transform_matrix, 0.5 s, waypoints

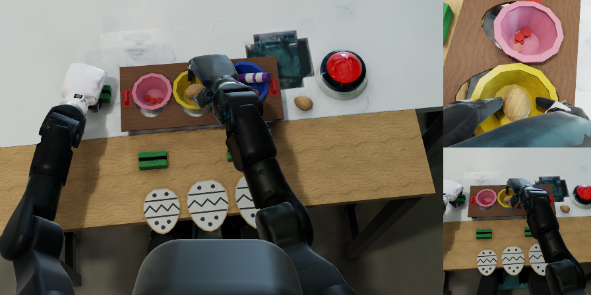R 619 65 62, -2 51 -86, 96 24 13, 37, tips -31 100 171, -36 157 184, -33 98 111, -53 109 113, -68 107 107. L 622 281 28, 0 17 -99, 98 -22 -4, 34, tips -26 126 119, -19 188 119, -5 129 78, 15 132 75, 29 136 74. Camera 20 3 1215, 37 0 -93, 0 -100 0
right matrix: -0.271 0.962 -0.015 0.619 0.824 0.240 0.513 0.065 0.497 0.127 -0.858 0.062; gripper: 0.037; thumb: -0.031 0.100 0.171; index: -0.036 0.157 0.184; middle: -0.033 0.098 0.111; ring: -0.053 0.109 0.113; little: -0.068 0.107 0.107
left matrix: 0.222 0.975 -0.003 0.622 0.961 -0.218 0.170 0.281 0.165 -0.041 -0.985 0.028; gripper: 0.034; thumb: -0.026 0.126 0.119; index: -0.019 0.188 0.119; middle: -0.005 0.129 0.078; ring: 0.015 0.132 0.075; little: 0.029 0.136 0.074

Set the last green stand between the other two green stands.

right matrix: -0.269 0.963 -0.007 0.620 0.829 0.235 0.507 0.056 0.490 0.131 -0.862 0.092; gripper: 0.056; thumb: -0.031 0.098 0.172; index: -0.036 0.162 0.184
left matrix: 0.205 0.979 0.001 0.590 0.965 -0.202 0.169 0.230 0.165 -0.034 -0.986 0.140; gripper: 0.000
